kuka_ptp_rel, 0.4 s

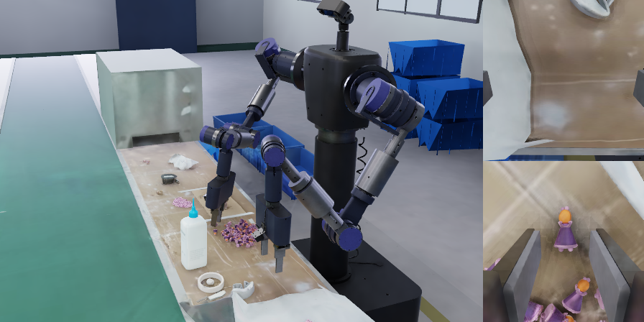R joints 146 -111 -111 -51 -2 107 87, 437 34 23, 12 -11 -99, -68 -73 0, 29. L joints 59 82 -93 -109 -12 140 -20, 412 475 105, 0 -1 -100, 2 -100 1, 90. Camera 944 1675 877, -32 -88 -34, -94 35 0

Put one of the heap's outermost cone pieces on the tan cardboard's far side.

R: PTP_REL {A1 0.52, A2 0.41, A3 -2.01, A4 1.32, A5 1.74, A6 -0.51, A7 1.30}
R: GRIP(0.0)
